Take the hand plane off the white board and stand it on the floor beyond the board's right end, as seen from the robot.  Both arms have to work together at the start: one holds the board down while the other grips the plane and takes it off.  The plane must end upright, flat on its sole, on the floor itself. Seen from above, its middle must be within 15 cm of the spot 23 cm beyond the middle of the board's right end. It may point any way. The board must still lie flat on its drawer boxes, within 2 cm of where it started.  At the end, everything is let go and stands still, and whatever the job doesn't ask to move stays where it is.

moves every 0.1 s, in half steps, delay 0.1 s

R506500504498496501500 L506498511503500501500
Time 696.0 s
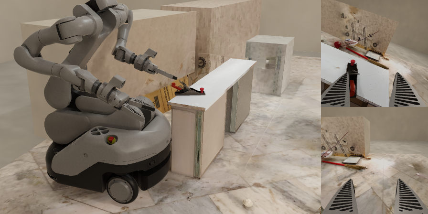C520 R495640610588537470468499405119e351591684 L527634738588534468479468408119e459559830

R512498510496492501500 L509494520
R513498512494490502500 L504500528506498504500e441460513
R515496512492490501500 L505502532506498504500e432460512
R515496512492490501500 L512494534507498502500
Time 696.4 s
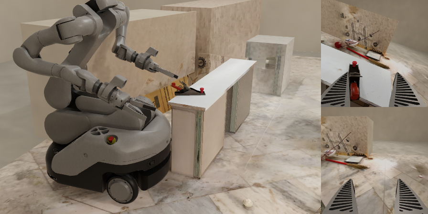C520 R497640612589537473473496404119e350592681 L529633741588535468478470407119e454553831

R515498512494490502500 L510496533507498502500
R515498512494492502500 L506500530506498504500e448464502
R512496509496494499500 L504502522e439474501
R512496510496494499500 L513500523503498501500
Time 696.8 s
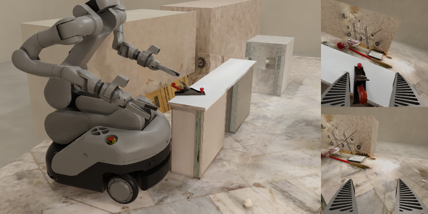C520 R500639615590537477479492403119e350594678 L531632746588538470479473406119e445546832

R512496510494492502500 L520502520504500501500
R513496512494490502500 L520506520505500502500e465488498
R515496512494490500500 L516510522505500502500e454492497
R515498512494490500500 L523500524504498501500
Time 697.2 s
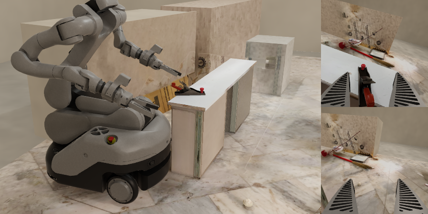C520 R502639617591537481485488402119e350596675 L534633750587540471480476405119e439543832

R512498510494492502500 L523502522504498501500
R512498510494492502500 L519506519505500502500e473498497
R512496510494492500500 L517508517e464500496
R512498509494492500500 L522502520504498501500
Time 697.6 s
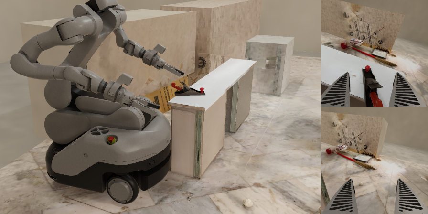C520 R504639620592537485491485402119e350598671 L539634754587542473480478404119e435542831

R512498510494492502500 L524504519
R514496510494490502500 L523508517504500501500
R515496512494490500500e499512468 L522510515505500502500e482508498
R513496512494492500500 L521510516505500502500e478512497
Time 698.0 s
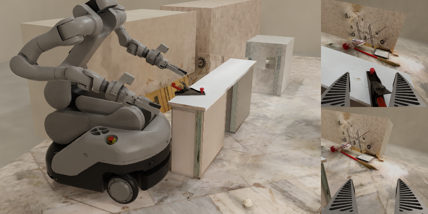C520 R507638622592537490497481402119e350600667 L543635758587543475481481404119e433542831

R513498512494492502500 L525504517504500501500
R513498512494490502500 L523506517504500501500
R513496512494492500500 L520508514
R512498510494492500500 L520508514505500502500
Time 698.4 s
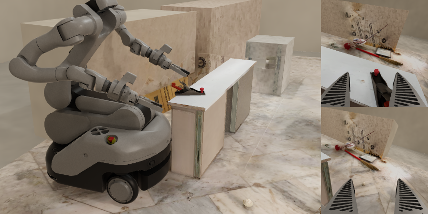C520 R509638625592538494503477403119e351602661 L548636762586544476482484403119e431543831

R513500512494492502500 L522510515e500510500
R512500510494492502500 L521512516505500502500e498514501
R513496512494490500500 L523508517
R512496510494490500500 L523508517504500501500
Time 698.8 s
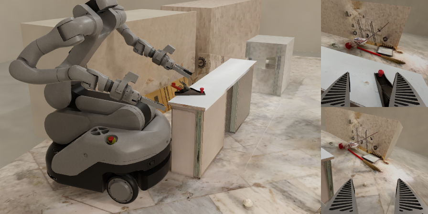C520 R511638627592538498509473404119e352604657 L552638765586547478482487403119e432544831

R512498509494492502500 L522510515504500501500
R512498510492492503500 L522512515505500502500
R512496510494492500500 L522510513
R511496513494492500500 L522510513504500501500
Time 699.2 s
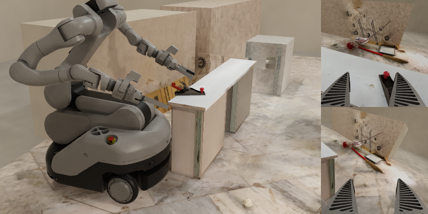C520 R514637630592539502515470406119e353606652 L556640768585548479482490402119e435545832

R511498513494492502500 L522510515504500501500
R512498515494490502500 L522512515505500502500
R514496514494490500500 L522512515
R512498510494492500500 L522512515505500502500
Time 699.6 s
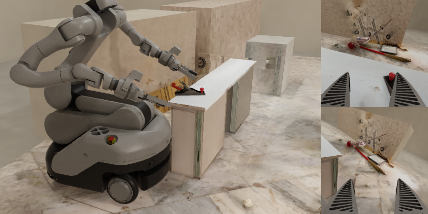C520 R516637633591540507522466408119e355608648 L561642772585549481482493402119e438546832

R512500510494492502500 L522512515
R513500512494492502500 L522512513504500501500
R511498513494492500500 L521510512504500501500
R511498513494492500500 L522510513504500501500
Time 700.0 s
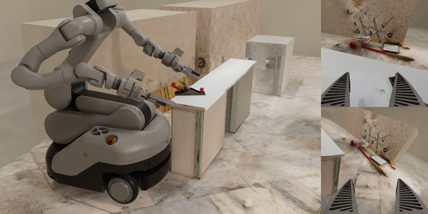C520 R518637635591541510527463411119e357610643 L565644775584551483483496402119e441547832

R512500515494490502500 L521514516
R511500513494490502500 L522514515503498501500
R510498511494492502500 L522514513
R510498511494492502500 L522514513503500501500
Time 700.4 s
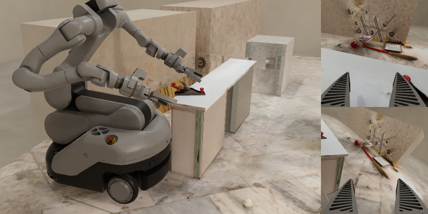C520 R520637638589543514533460415119e360611638 L569647778584552485483498401119e445548832

R514498514494490500500 L521514516503500503500
R514498514494490500500 L520514514
R511498513496492501500 L519512512503502501500
R510498511496492501500 L517516513
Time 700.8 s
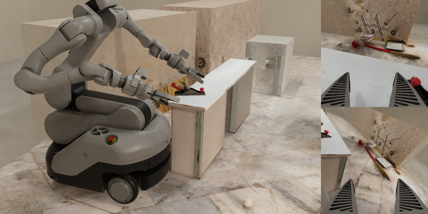C520 R522636641588544518539457418119e363613633 L573649781584553486484499401119e448549832

R509498514494492502500 L516518515
R510500516494492502500 L516518515
R512498515494492500500 L518516515
R511498513494492500500 L515514514
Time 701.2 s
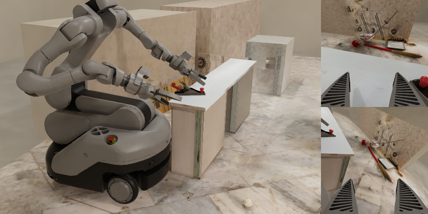C520 R524636644586546522544455422119e367614628 L576653785583554486483500401119e451551832

R508500510494492502500 L515512512
R509500507496494501500 L514512510
R509500507496494501500 L512510509
R507500508496494501500e513496476 L512508509
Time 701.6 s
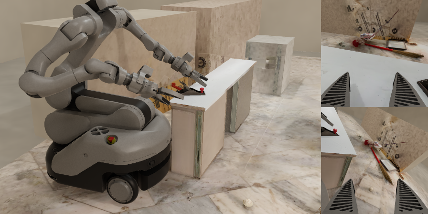C520 R525636646585547525548452426119e370615624 L579656787583553486483500401119e453552832

R505500509 L509508507
R505500509498496501500 L503508503
R506500511496494501500 L498508501
R505500509496494501500 L497504499
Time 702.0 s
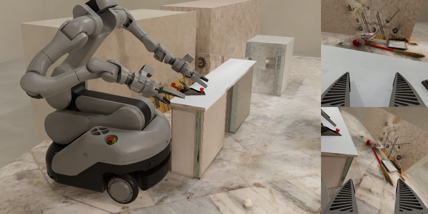C520 R526636648584548527551451429119e373614620 L579658789583554486483500401119e454553832

R506500506496496501500 L497504499
R507502508498496501500 L497504499
R505500509498494501500 L497504499
R505500507 L497504499
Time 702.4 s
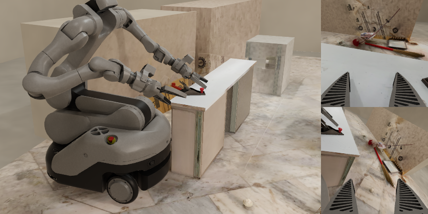C520 R528636649582549528553450432119e376615617 L579659789583554486483500401119e454554832

R505496509497496499500 L497504499
R504498511496494499500 L497504499
R506498511496494501500 L497504499
R506498506 L496504499
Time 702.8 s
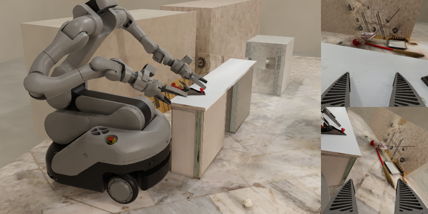C520 R528636651581550530556449435119e378614615 L578660789583553486483500401119e454554832

R506500504498496501500 L496508499
R505502509496494501500 L494510500
R506500511496494501500 L492512501
R505498507 L492512501
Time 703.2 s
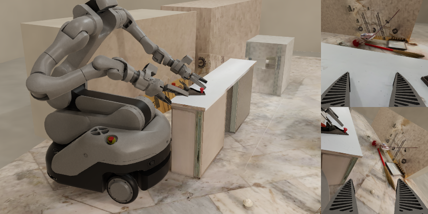C520 R529636652580551532558448438119e381615613 L578660789584552485483500401119e454554832

L492512501
L492512501
L492512501
L492512501
L492512501
L492512501
L492512501
L492512501
L492512501
L492512501
L492512501
L492512501
L492512501
R513498523492486501462 L492512501
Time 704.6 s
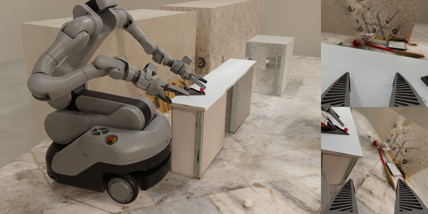C520 R530636653579552532559448438119e384614610 L578660789584552485483500401119e454554832

R525498546482472504462 L492512501
R537490544477468502482 L492512501
R544482540476468498500 L492512501
R545482541475470494500 L492512501
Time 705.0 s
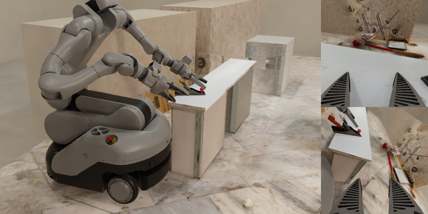C520 R532638664569559542572446457079e398612601 L578660789584552485483500401119e454554832

R548476538475470490500 L492512501
R545474541477468489500 L492512501
R542476547477468489500 L492512501
R542474551477468489500 L492512501
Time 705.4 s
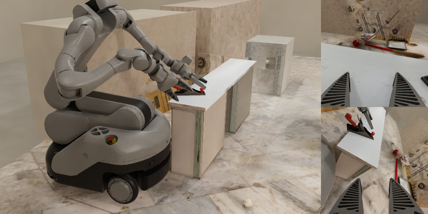C520 R537638675560565547578439484079e417609595 L578660789584552485483500401119e454554832

R540474554479468488500 L492512501
R538476554480468490500 L492512501
R533480558480468490500 L492512501
R532480561480466490500 L492512501
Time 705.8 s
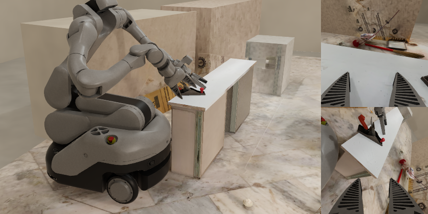C520 R542638687551570550576436512079e436608596 L578660789584552485483500401119e454554832

R527484563480466492500 L492512501
R527484563480468490500e595456515 L492512501
R525486563480466490500e595446515 L492512501
R530478559480466490500 L492512501
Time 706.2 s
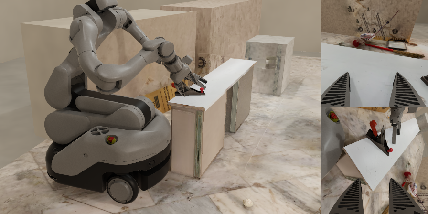C520 R545638700541576550568438539079e453604601 L578660789584552485483500401119e454554832

R523484564478466493500 L492512501
R518488568478466493500e587440537 L492512501
R516488569480466490500e583430536 L492512501
R520480563480468490500 L492512501
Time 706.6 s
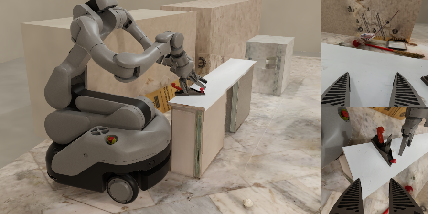C520 R548639713531583547554444563079e470594608 L578660789584552485483500401119e454554832

R515486567480466492500 L492512501
R508492569480464492500 L492512501
R504496571479466495500e562422567 L492512501
R502496571479466495500e558412573 L492512501
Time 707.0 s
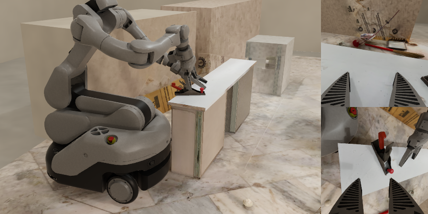C520 R549639725524588541535453581079e484583620 L578660789584552485483500401119e454554832

R513482567480466490500 L492512501
R504490564480468492500 L492512501
R497498556483472495500 L492512501
R496498548489476498500e517442566 L492512501
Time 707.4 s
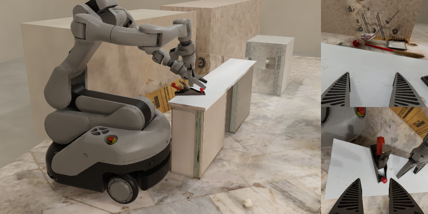C520 R550638737520592533515464592079e492570636 L578660789584552485483500401119e454554832

R497498529493486498500e512442534 L492512501
R507486521494490494500 L492512501
R502494523492488496500 L492512501
R495500523493488498500 L492512501
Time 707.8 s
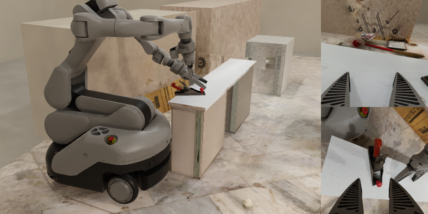C520 R550638743518594529505470595079e494562645 L578660789584552485483500401119e454554832

R496502518496490499500e503470531 L492512501
R497502516496492499500e502468525 L492512501
R505490515497492497500 L492512501
R499496515497492499500 L492512501
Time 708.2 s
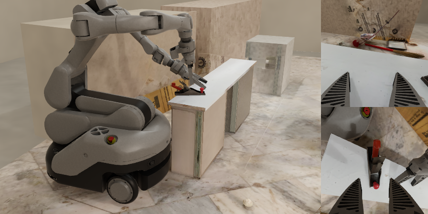C520 R550639746516595526499473596079e495558651 L578660789584552485483500401119e454554832

R496500512496494499500 L492512501
R496500512496494499500 L492512501
R497500510e498486513 L492512501
R497502503e501488502 L492512501
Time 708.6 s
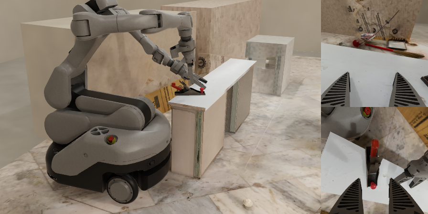C520 R549639748516596525496476597079e494557655 L578660789584552485483500401119e454554832

R501496502 L492512501
L492512501
L492512501
L492512501
L492512501
L492512501
L492512501
L492512501
L492512501
L492512501
L492512501
R502518506 L492512501
R506538511 L492512501
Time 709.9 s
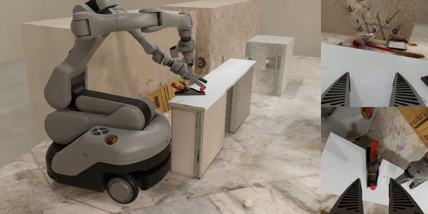C520 R549639749516596525495476597079e494557656 L578660789584552485483500401119e454554832

R501552508 L492512501
R498554507 L492512501
R499550504 L492512501
R498544505 L492512501
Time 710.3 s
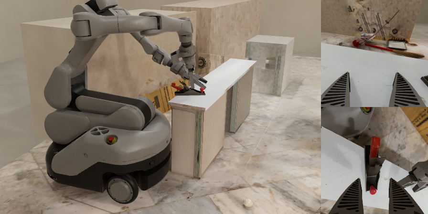C520 R551647751516595525495476597079e493561659 L578660789584552485483500401119e454554832

R497536503 L492512501
R496522501 L492512501
R498520501 L492512501
R500522500e495524504 L492512501
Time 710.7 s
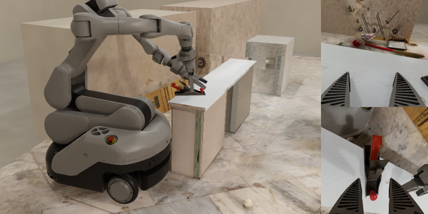C520 R551652751516595525495476597079e493564661 L578660789584552485483500401119e454554832

R497522499e495526504 L492512501
R494520502 L492512501
R498516501 L492512501
R498514501 L492512501
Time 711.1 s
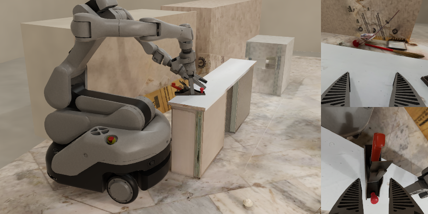C520 R551656752516596525495476597079e492567662 L578660789584552485483500401119e454554832

R497516499 L492512501
R497516499 L492512501
R497512499 L492512501
R497508499 L492512501
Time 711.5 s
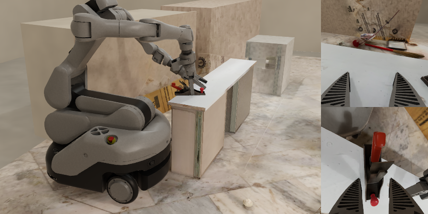C520 R551657752516595525495476597079e491568663 L578660789584552485483500401119e454554832

R497506497 L492512501
R497506497 L492512501
R499506496 L492512501
R501506496 L492512501
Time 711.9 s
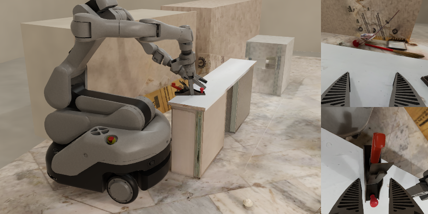C520 R551657752516595525494476597079e491568663 L578660789584552485483500401119e454554832

R501506496 L492512501
R499506496 L492512501
R499506496 L492512501
R501506497 L492512501
R501506497 L492512501
R499506496 L492512501
R497506497 L492512501
R497506497 L492512501
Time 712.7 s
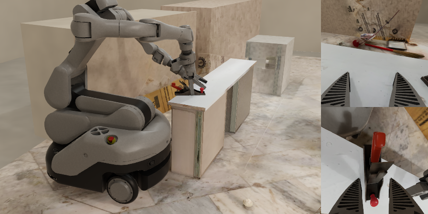C520 R551657752516595525495476597079e491568663 L578660789584552485483500401119e454554832

R499506496 L492512501
R501506496500502500460 L492512501
R501504497500502500460 L492512501
R501504497500502500460 L492512501
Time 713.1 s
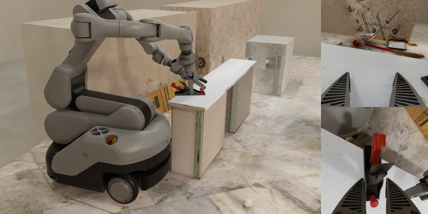C520 R551657752516595525494475597055e492568662 L578660789584552485483500401119e454554832

R499504498500500500460 L492512501
R499504498500500500460 L492512501
R501502497498502501460 L492512501
R501500497e498510505 L492512501
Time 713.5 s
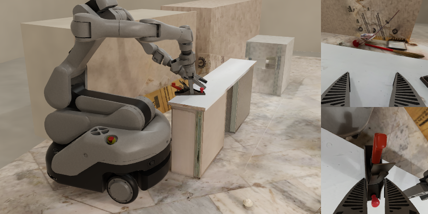C520 R551657752516595525495476597051e492568662 L578660789584552485483500401119e454554832

Re498510501 L492512501
R495480504 L492512501
R499456503 L492512501
R501430504 L492512501
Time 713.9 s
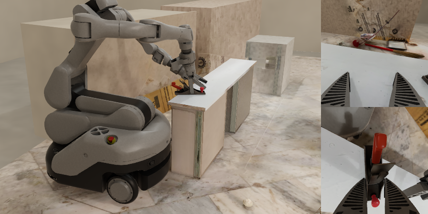C520 R551655751516596524495477597051e491568663 L578660789584552485483500401119e454554832

R503416501 L492512501
R502446499 L492512501
R502482499 L492512501
L492512501
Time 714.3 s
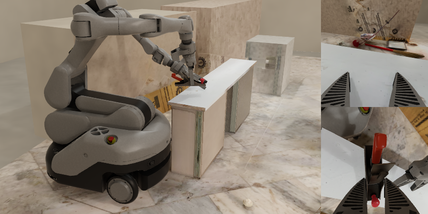C520 R551644752516596524495476597051e493563661 L578660789584552485483500401119e454554832

L492512501
L492512501
L492512501
L492512501
L492512501
L492512501
L492512501
L492512501
L492512501
L492512501
R498496471502504499490 L492512501
R494492441502508499490 L492512501
R494492424500510500490 L492512501
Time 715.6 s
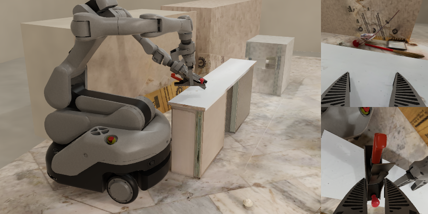C520 R550643748516596525497476597051e493562656 L578660789584552485483500401119e454554832

R496492423500510500490 L492512501
R495490425500510500490e501462419 L492512501
R497490427500512500490e497454425 L492512501
R503488425499510496490 L492512501
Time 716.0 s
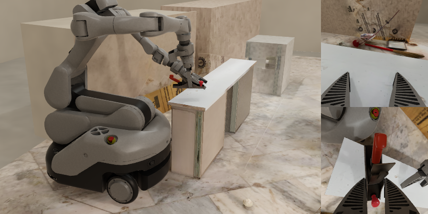C520 R547642734517596523504476597051e494558639 L578660789584552485483500401119e454554832

R500490423499510498490 L492512501
R496496423500510500490 L492512501
R496498423500512500490 L492512501
R496498423500512500490e478468438 L492512501
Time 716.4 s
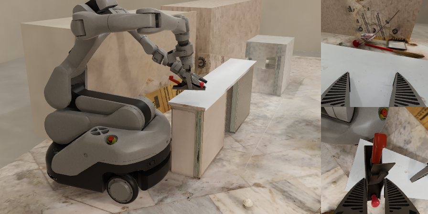C520 R547640719519596522510475596051e492553625 L578660789584552485483500401119e454554832

R497498425500510500490e475464441 L492512501
R501492425499510498490 L492512501
R498496424499512498490 L492512501
R497502425499510498490 L492512501
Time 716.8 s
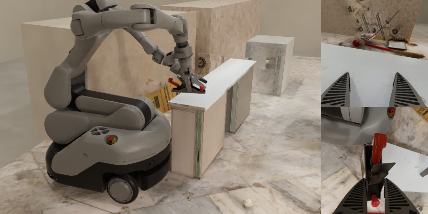C520 R545639704521596521518476595051e487549613 L578660789584552485483500401119e454554832

R498504424499510498490 L492512501
R498504424500510500490 L492512501
R499504426500510500490 L492512501
R499508426499510498490 L492512501
